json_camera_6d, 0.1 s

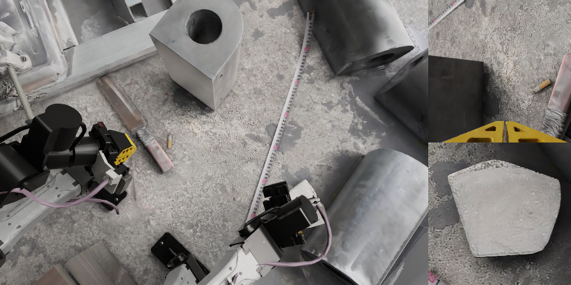R 188 169 800, 46 -7 89, 29 95 -8, 93. L -182 12 693, 68 -5 73, -47 74 49, 0. Camera 915, 0 -11 -99
{"right": {"position": [0.188, 0.169, 0.800], "rotation": [0.840, -0.291, -0.459, 0.288, 0.954, -0.078], "gripper": 0.093}, "left": {"position": [-0.182, 0.012, 0.693], "rotation": [0.560, 0.676, -0.479, -0.469, 0.735, 0.489], "gripper": 0.000}}

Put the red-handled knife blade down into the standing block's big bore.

{"right": {"position": [0.188, 0.168, 0.800], "rotation": [0.840, -0.291, -0.458, 0.288, 0.954, -0.078], "gripper": 0.094}, "left": {"position": [-0.181, 0.008, 0.687], "rotation": [0.559, 0.679, -0.476, -0.465, 0.732, 0.498], "gripper": 0.000}}
